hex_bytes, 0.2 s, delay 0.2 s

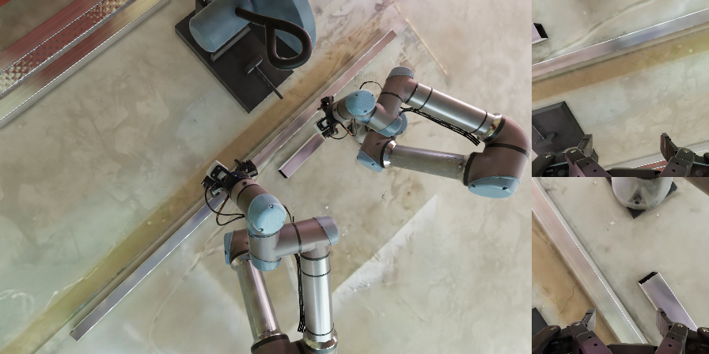R 500 1129 227, 1 100 0, 14 0 -99, 80. L 85 906 23, -24 90 35, -89 -7 -45, 87. Camera 1287, 23 97 0, 97 -23 0

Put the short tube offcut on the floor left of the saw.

84E57B7D982C7EBB4414E81B5DC8F78728729C300F
